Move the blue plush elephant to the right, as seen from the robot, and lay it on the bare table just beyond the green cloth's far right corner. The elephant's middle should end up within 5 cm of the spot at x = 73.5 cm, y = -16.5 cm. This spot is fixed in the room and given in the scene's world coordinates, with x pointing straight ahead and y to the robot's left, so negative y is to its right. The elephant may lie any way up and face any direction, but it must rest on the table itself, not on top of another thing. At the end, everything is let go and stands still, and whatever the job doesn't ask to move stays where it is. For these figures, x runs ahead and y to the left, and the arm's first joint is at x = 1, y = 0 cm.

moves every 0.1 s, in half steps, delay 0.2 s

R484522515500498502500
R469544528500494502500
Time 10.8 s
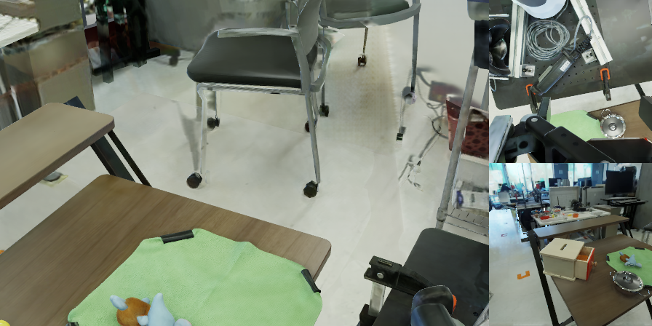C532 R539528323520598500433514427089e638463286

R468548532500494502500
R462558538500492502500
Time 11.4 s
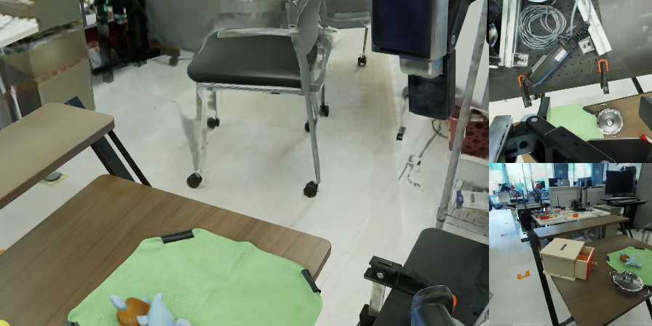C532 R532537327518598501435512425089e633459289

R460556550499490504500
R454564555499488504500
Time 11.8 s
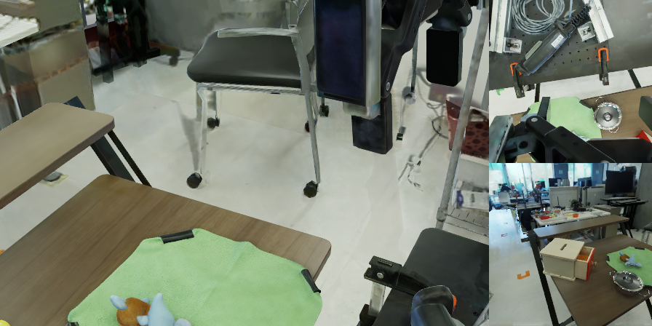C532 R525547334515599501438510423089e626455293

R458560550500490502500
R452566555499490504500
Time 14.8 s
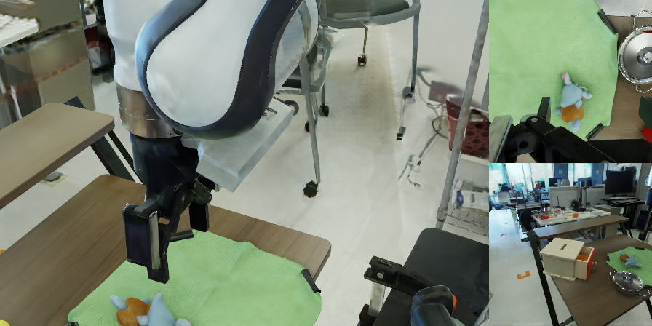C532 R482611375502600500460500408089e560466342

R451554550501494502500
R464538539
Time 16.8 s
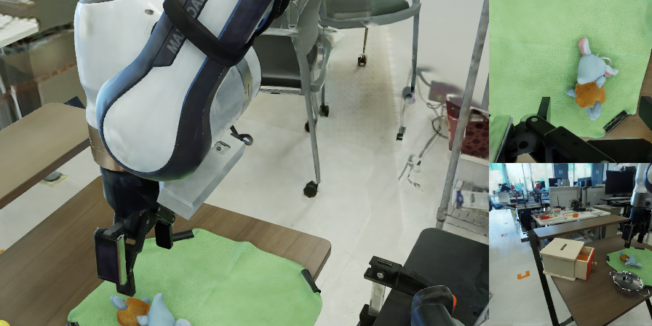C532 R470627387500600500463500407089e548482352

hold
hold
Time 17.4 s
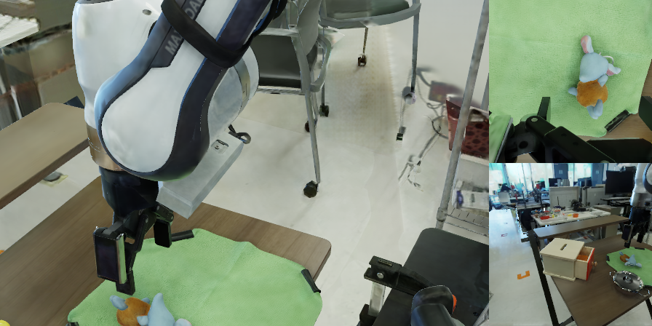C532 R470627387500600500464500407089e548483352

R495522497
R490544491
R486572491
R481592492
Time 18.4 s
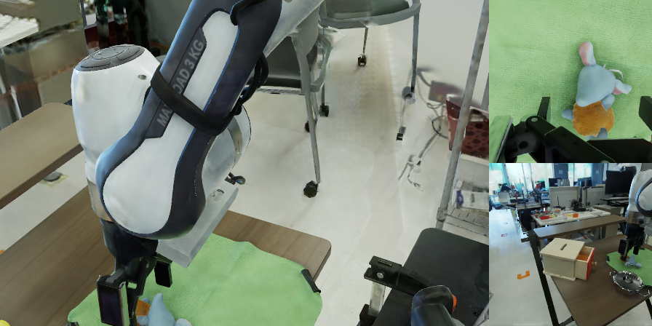C532 R469644385503600499466500406087e541494354

R487502503501504504460
R489498502501504504460
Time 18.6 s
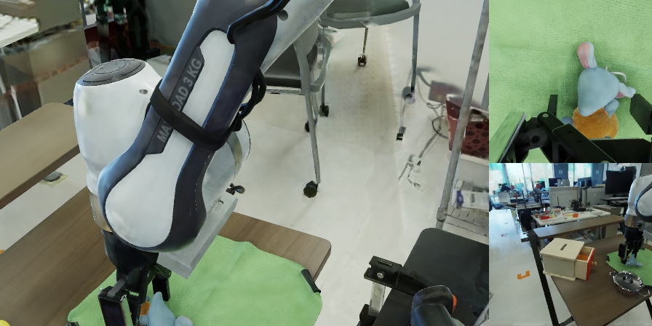C532 R469647385502600499466500406070e540496354

R492500500501504504460
R494502499501504502460
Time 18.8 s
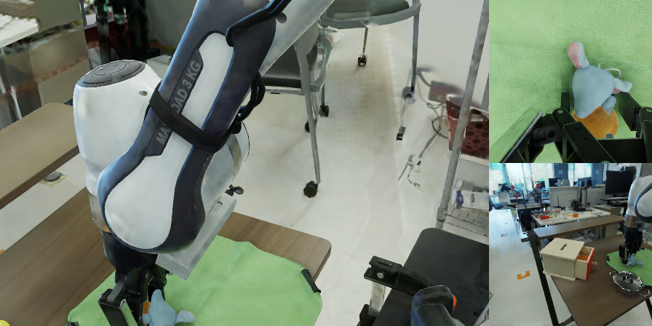C532 R468647386502600499465500406044e540497355

R497502497501502502467
R499502498500502502469
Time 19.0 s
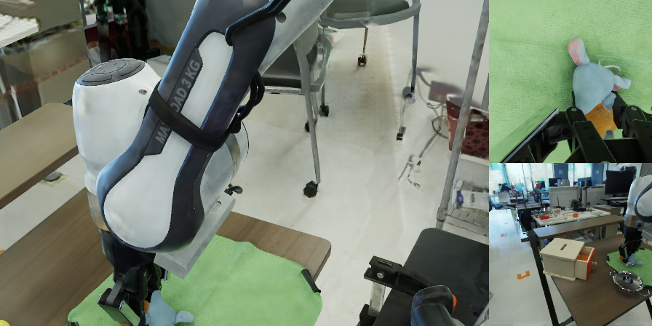C532 R468647386501600500464500407032e540497355

R500502498500500502469
R502502499500500500469
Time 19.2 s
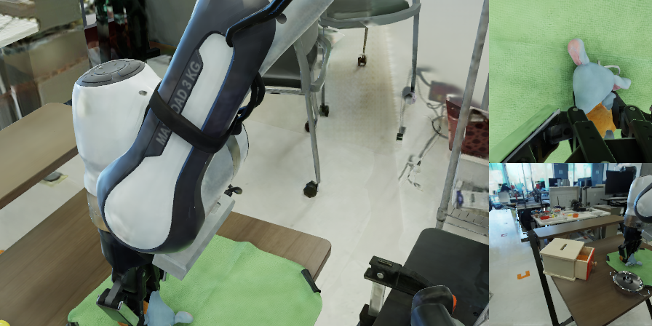C532 R467647386500600500464500407032e540497355

hold
R504500499
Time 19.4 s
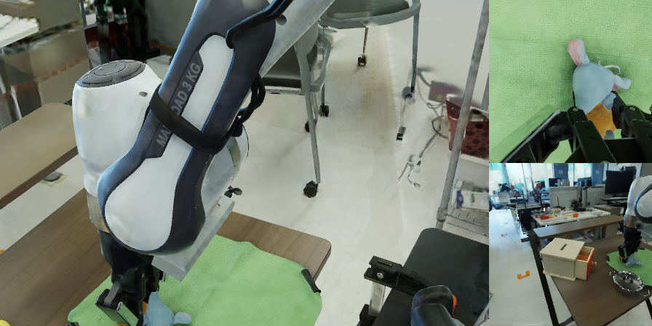C532 R467647386500600500464500407032e540497355

R504500499
R504500499
R504488499
R504474499
R503456503
R504436507
R507426514
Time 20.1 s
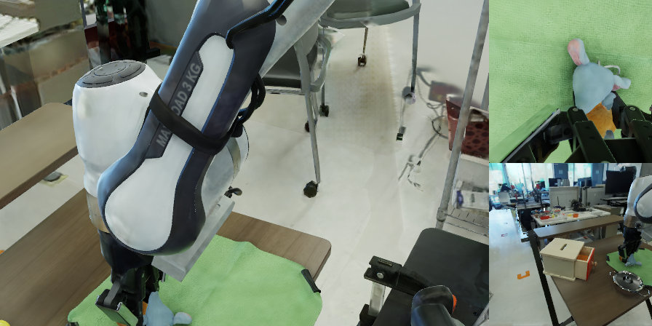C532 R467647386500600500464500407032e540497355

R513424515
R516440510
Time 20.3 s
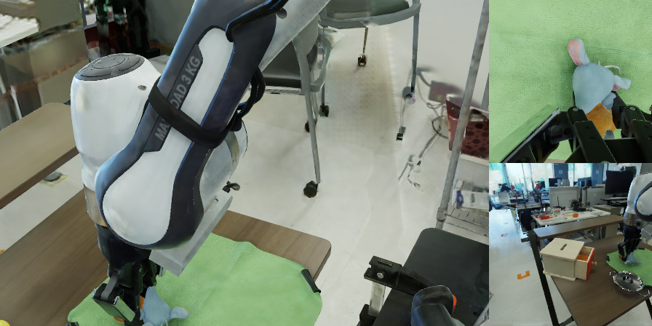C532 R466643387499600501464501407032e541495354

R516458502
R516474493495498497490
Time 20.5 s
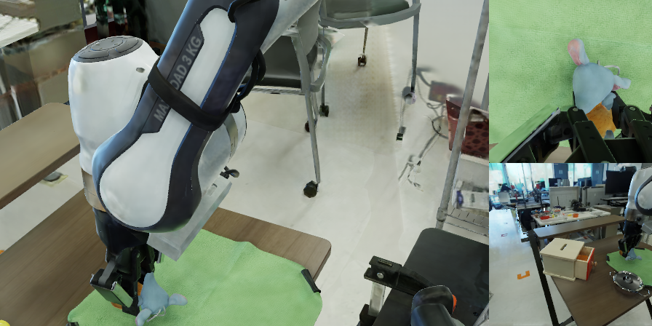C532 R466639389499600502463501407032e542492354

R515482489495496497490
R513484489495496497490
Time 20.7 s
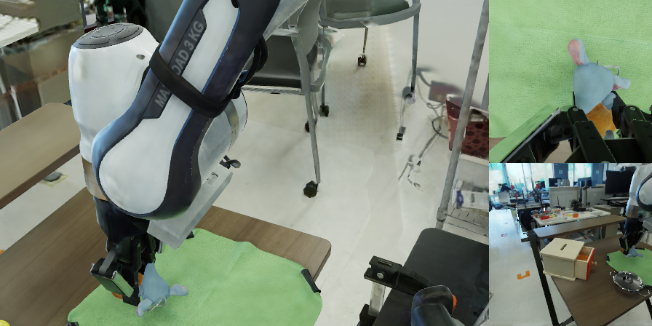C532 R466638390499600502463501407032e543492354

R510482492497496497490
R510482494
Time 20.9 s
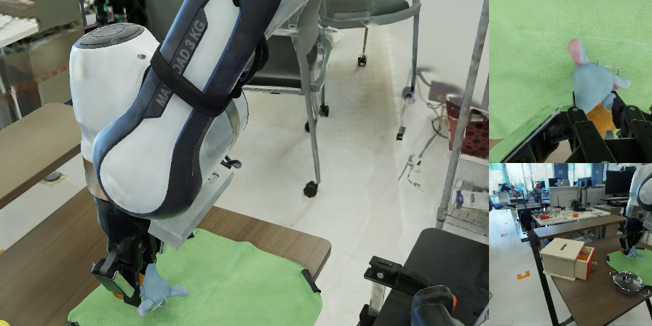C532 R466638389499600501463501407032e543491354

R507484497
R505490497
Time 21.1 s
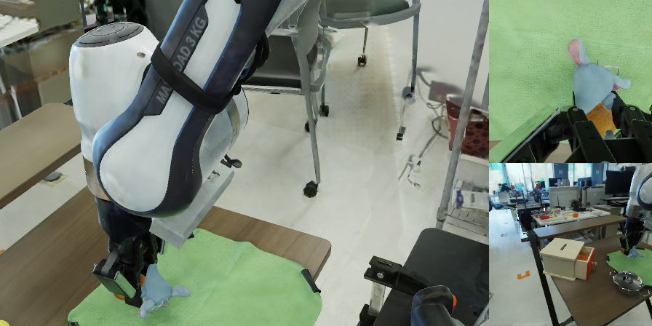C532 R467637389500600501464501407032e544490354

R503496497
hold
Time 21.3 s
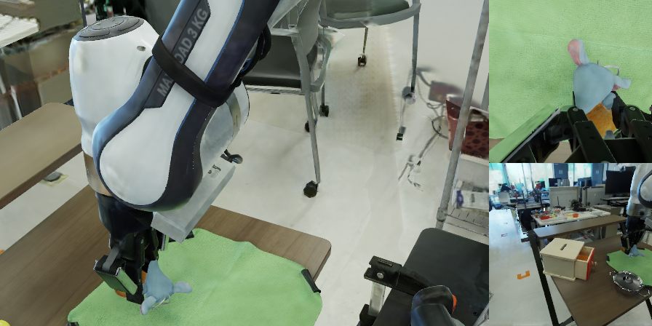C532 R468636389500600501465501406032e544489354

R499504498
R496504499
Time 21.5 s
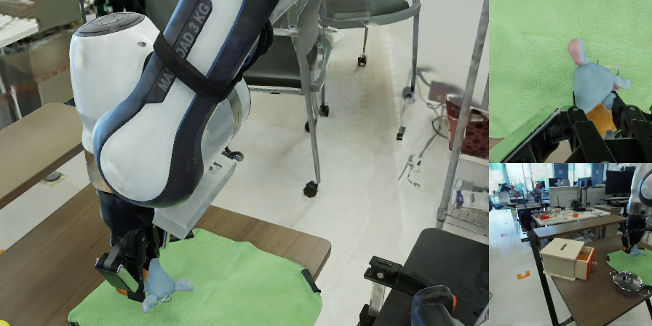C532 R468635388500600500465501406032e544489354

R496502501
R496502501
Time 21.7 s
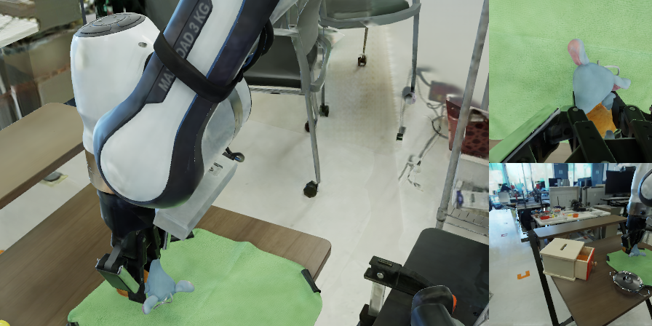C532 R468635388501600500464500407032e544489354

R495502503
R495502503
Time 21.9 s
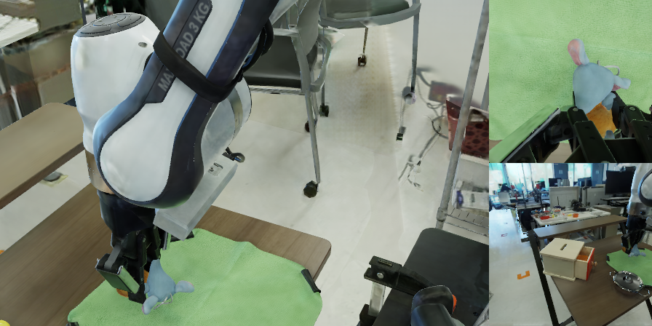C532 R468635388500600500464500407031e545489354

R495502503
R495502503
R493502529
R493500556
R493500585
R492504603
R491510601
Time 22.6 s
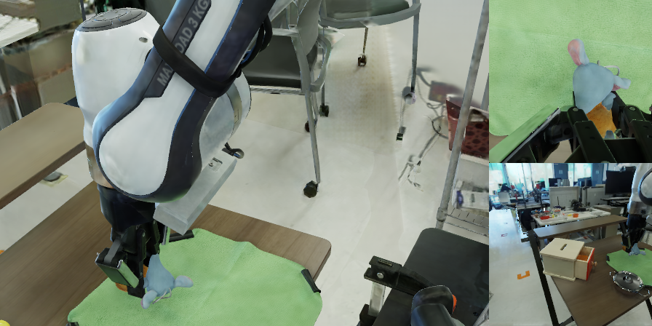C532 R468634393500600500465500407031e545489355

R487516600
R486518597
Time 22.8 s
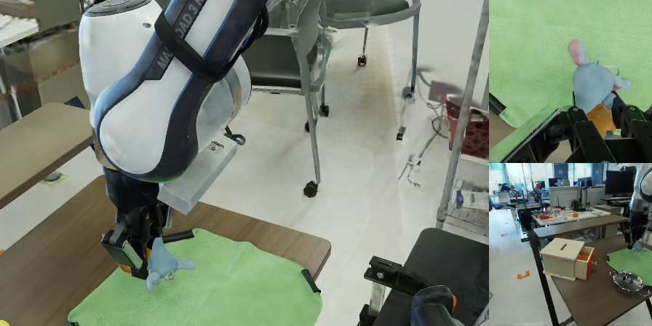C532 R468633401500600501464501407031e546491358

R484518597
R483518599
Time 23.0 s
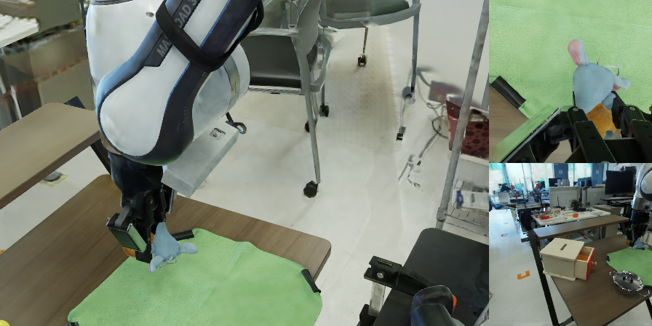C532 R468633407500600501464501407031e547493360

R482520603
R483520601
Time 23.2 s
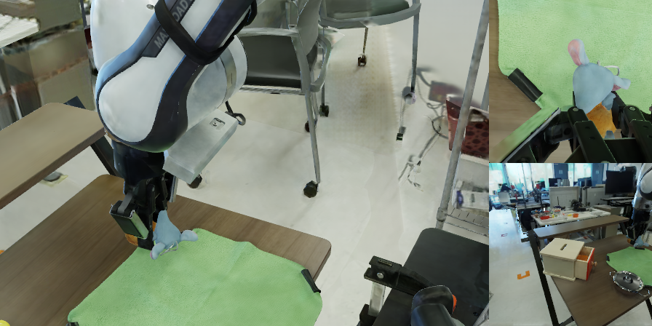C532 R468633414500600501464501407031e547496363

R482524603
R482528605
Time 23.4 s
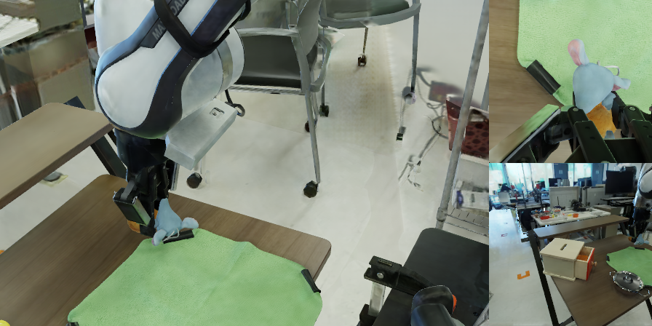C532 R467633419500600501464501407031e547499364

R482530603
R483542601
